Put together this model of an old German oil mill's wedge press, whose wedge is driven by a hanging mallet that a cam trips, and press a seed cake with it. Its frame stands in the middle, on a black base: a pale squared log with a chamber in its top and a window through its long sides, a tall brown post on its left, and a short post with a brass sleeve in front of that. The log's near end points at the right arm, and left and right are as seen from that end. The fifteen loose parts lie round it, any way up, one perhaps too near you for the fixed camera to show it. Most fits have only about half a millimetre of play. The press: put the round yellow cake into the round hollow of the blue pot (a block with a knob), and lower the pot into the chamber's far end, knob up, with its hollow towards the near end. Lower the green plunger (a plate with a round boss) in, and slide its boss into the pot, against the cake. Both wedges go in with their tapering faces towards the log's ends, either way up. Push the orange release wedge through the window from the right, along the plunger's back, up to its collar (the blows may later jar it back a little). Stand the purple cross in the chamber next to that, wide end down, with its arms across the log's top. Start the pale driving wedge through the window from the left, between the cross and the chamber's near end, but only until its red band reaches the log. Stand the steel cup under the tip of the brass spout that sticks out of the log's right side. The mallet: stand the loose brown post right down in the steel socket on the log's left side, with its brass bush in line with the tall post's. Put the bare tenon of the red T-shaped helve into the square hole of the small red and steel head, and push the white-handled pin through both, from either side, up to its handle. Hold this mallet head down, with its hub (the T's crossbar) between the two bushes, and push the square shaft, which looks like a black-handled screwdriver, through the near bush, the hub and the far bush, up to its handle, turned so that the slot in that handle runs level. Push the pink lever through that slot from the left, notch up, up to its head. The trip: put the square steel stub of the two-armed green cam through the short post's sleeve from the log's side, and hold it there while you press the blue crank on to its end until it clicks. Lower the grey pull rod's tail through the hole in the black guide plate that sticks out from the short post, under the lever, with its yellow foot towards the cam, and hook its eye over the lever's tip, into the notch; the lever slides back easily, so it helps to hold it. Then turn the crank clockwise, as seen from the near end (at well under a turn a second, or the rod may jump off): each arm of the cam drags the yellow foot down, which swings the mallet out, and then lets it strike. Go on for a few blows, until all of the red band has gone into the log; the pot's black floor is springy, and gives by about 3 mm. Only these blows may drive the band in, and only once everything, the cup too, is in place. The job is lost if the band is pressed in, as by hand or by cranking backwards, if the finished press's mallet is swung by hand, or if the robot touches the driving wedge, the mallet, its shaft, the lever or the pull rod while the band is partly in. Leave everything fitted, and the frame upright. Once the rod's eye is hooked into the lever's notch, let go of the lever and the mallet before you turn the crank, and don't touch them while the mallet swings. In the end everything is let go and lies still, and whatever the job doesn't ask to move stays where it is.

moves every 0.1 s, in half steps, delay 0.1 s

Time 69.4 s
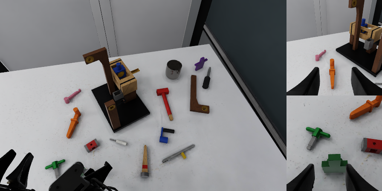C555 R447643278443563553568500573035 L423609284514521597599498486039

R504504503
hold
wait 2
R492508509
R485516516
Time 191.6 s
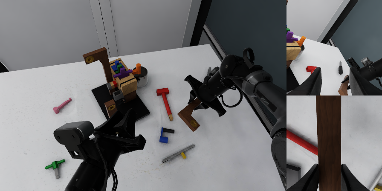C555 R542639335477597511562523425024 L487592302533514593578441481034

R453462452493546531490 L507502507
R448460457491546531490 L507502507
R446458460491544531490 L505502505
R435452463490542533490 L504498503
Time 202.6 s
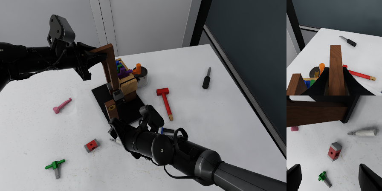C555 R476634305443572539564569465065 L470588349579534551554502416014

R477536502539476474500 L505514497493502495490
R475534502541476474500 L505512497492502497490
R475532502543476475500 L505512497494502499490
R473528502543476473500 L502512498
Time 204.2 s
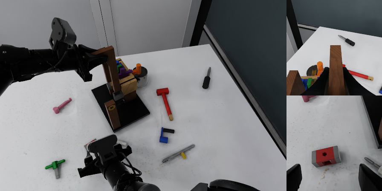C555 R458651301450557566585517549065 L470590349580534550554498416014

R488512502524492488500
R489512506517494493500
R489512506515496494500
R489512504513494494500
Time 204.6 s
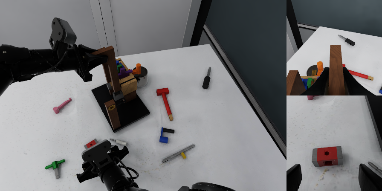C555 R456654301451553569584507554065 L470590349580534550554498416014

R488512502513494494500
R488512502513494494500
R488512502513494494500
R491506503511496496500
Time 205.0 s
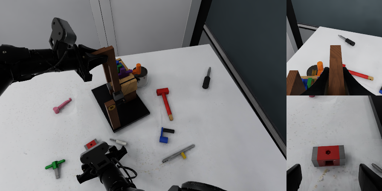C555 R454657302451552570583503556065 L470590349580534550554499416014

R496500501511498498500
R496496499508498499500
R496496499508498499500
R498498500506498499500
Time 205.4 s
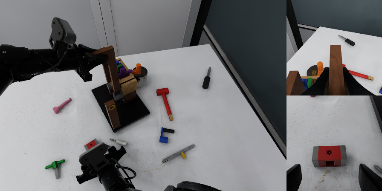C555 R454658302451551571582501557065 L470590349580534550554499416014

R498498500506498499500
hold
hold
hold
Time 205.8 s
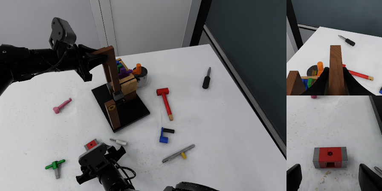C555 R453657302450549571582499558065 L470590349580534550554499416014

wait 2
L498504498
L498508498
L499512496
L499514496
L499512496
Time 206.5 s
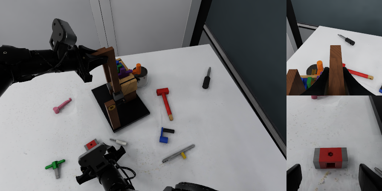C555 R453657302450549572582499558065 L470591349580535550553498415014

L500508498
L500506498
hold
L500504498
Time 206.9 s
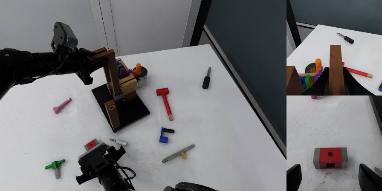C555 R453657302450549572582499558065 L470593349580535549553498415014

L498504500
hold
L498502500
L500504500
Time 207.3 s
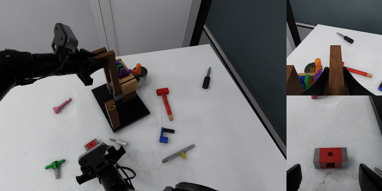C555 R453657302450549572582499558065 L470593349580535549552498415014

L500506500
L498506500
L498510502
L498512502
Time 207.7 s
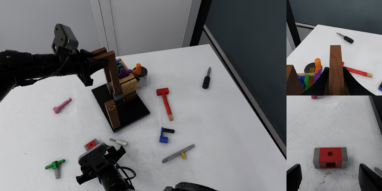C555 R453657302450549572582499558065 L470594348580535549552499415014

L498514500
L498512500
L498508500
L498506500
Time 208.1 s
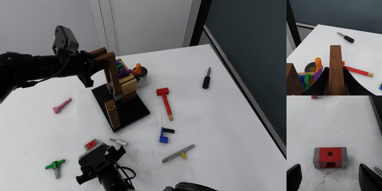C555 R453657302450549572582499558065 L470595349580534549552499415014

L498506500
L500504500
hold
hold
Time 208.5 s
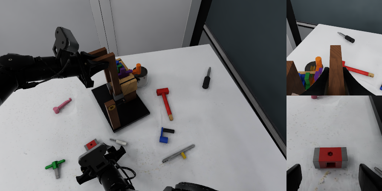C555 R453657302450549572582499558065 L470596349580534550553498415014

hold
L500506500
L500514498
L500520498
L500522500
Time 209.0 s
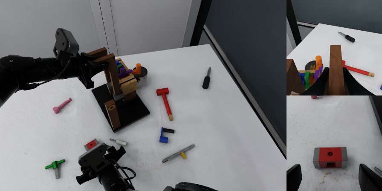C555 R453657302450549572582499558065 L470597349580534550554498416014

L500520500
L502520500
L502518502
L502514502
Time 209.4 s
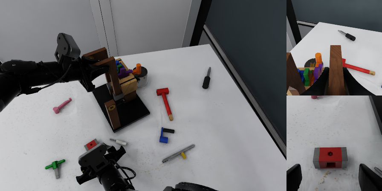C555 R453657302450549572582499558065 L470600349580534550554498416014

L502514502
L502514502
L502516502
L502516502
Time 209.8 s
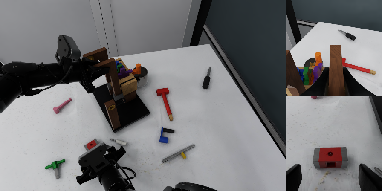C555 R453657302450549572582499558065 L470601348580534550554499416014

L502518502
L501516504
L501514504
L501512504
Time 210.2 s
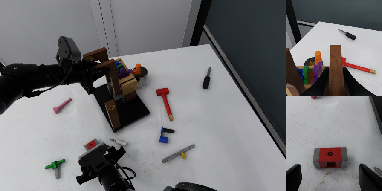C555 R453657302450549572582499558065 L470602348580534550554499416014

L502510502
L502510502
L502508502
L502506502
hold
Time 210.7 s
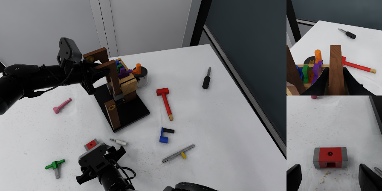C555 R453657302450549572582499558065 L470603349580534550554498416014

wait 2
L502500500500502500514
L500500500500502500511
L502500500500502500508
hold
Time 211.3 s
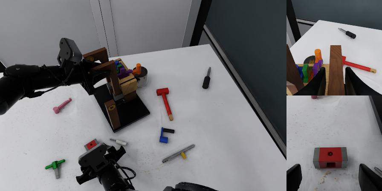C555 R453657302450549572582499558065 L470603349580534550554498416024

L500496498
L500496498
R492506509
R486512520
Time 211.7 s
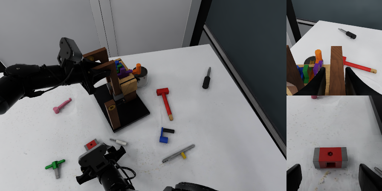C555 R453657302450549571582499558065 L470603349580534550554499416024

R487508518
R484506522
R484506522500500500500
R482508521
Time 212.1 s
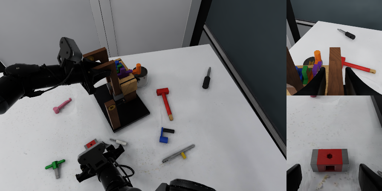C555 R452660304450549572581498558065 L470603349580534549553498415024

R487506516
R489504514
R489504514
R490502512
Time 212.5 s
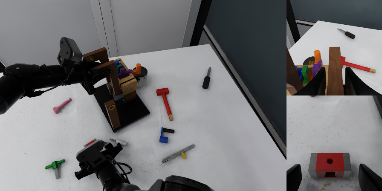C555 R450661306450549572581498558065 L470603349580534549553499415024

R489504514
R487504516
R489502514
R494500509
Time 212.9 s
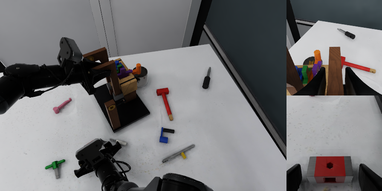C555 R449662308450549572581498558065 L470603349580534549553499415024

R495498505
R495498505
R497498506
R497496506
R497496504
R497498504
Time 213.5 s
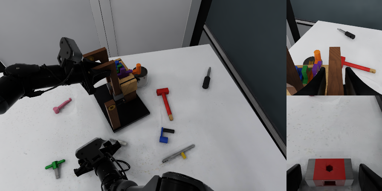C555 R449662309450549572581498558065 L470603349580534549553499415024

hold
hold
hold
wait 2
R500500498500500500460
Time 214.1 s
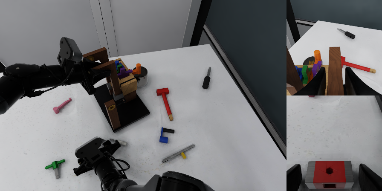C555 R448662309450549572581498558065 L470603349580534549553499415024

R500500500500500500460
R500500500500500500460
R500500500500500500460
R500500500500500500460
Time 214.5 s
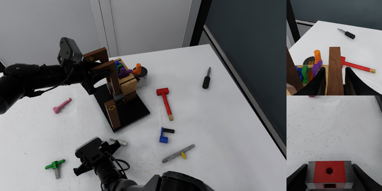C555 R448662309450549572581498558048 L470603349580534549553499415024

R500500500500500500460
R502470500498502502490 L489496494
R502440500495502505490 L478490488
R502426500495504505490 L472488483
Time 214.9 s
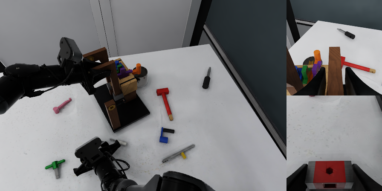C555 R448662309450551571581498558048 L470603349580534549553498415024

R503432505489508514490 L454478472
R504448503482512521490 L440466459
R504466503480512523490 L442466460
R504474499476514524490 L452452457497498504500
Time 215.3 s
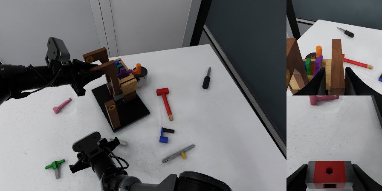C555 R448654308450553568583506556048 L462600345580534549553497415024

R506478499473516526490 L465440456493496505500
R504478499476514522490 L474442459491496505500
R504478499474516524490 L482472462485488508500
R505478497469518527490 L486502465480478513500
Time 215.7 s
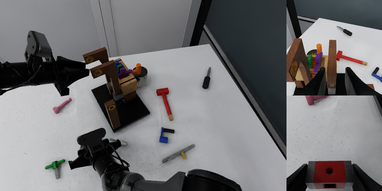C555 R449653307449558563585522548048 L457593339578538549555495416024

R505480497464520530490 L482528464477468518500
R505480495462522532490 L479542466476462520500
R505482495462522530490 L474548463482460521500
R505482493465522529490 L469548458486458522500
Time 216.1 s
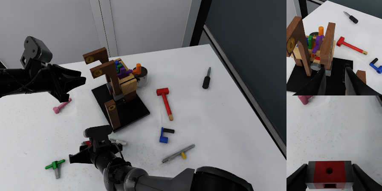C555 R450653306447563557585542532048 L454597333567552554567490426024

R506484491463522528490 L463544455492456521500
R506484491463522526490 L459540453499456520500
R508484491463524526490 L456534450505460519500
R509484493463524524490 L454530450509462518500
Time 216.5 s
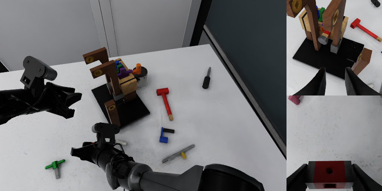C555 R451653304446568549581557511048 L449605324547563562582495444024

R512486492464526522490 L454522450515466517500
R512486492462526522490 L456516450518468515500
R514488490462528520490 L462508449525474510500
R514488492462530522490 L468500450529478507500
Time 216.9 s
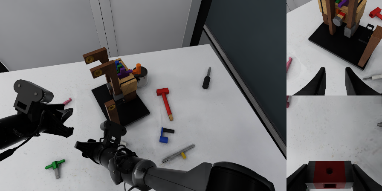C555 R453653303445572542575565487048 L442610315528563572591505459024

R514488490462530520490 L485490445535488500500
R514488490462532520490 L500482441537496494500
R516488491460532518490 L507478434538502492500
R516488489460532518490 L508478430538504490500
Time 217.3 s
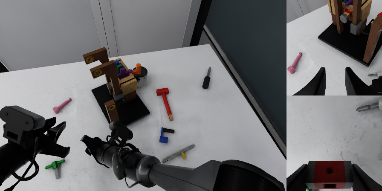C555 R455654301445576535566565462048 L440611305523552582594511467024

R516488489461532516490 L507476424539506486500
R515488486461532516490 L505474420540508482500
R510488491474522512490 L503476446529506487500
R510488490474522510490 L496460453522506490500
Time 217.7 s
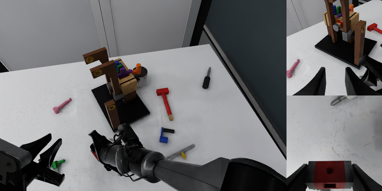C555 R458654299446579528553559439048 L441609293529536589593511465024

R512488490474522510490 L488442451520504491500
R510488491476522508490 L487450457515502492500
R512490490474522508490 L483488471508498491500
R516490489470526507490 L480520484502492486500
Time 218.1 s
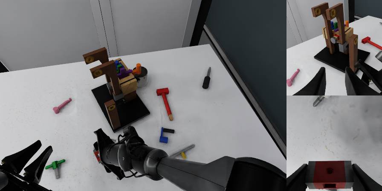C555 R460654298446581523544551426048 L440601286533525591593509464024

R519490485466530508490 L499544480503502482500
R519490485464532508490 L518550475508510479500
R514490488475524506490 L524534480509512481500
R516492489475524504490 L521512485510512490500
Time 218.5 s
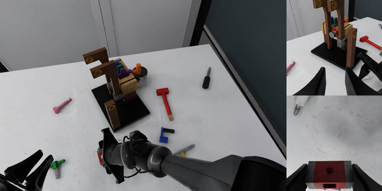C555 R463654296447583517530538412048 L440608282534523591594500465024

R519494485471528503490 L511500494507506495500
R523494484465534504490 L505498497
R526496480463536504490
R526496480463536502490
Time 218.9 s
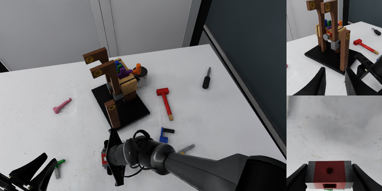C555 R466655294449585512516523404048 L442609281538519590592499462024

R524498480463536502490
R517504483471530501490
R512510488480520501490
R508512491488514502490
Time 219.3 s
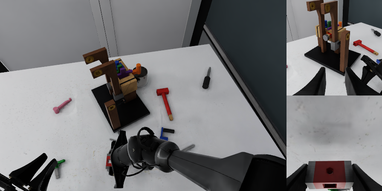C555 R470656292451587506500507400048 L441609281538518591592498461024

R505514493489512502490
R505516493490510500490
R505516497492508501490
R504516499494508501490
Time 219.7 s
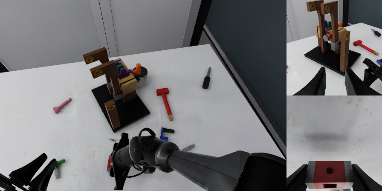C555 R471659291452588504495502400048 L441609281538518591592499461024

R504510499496508501490
R502504498498506502490
hold
hold
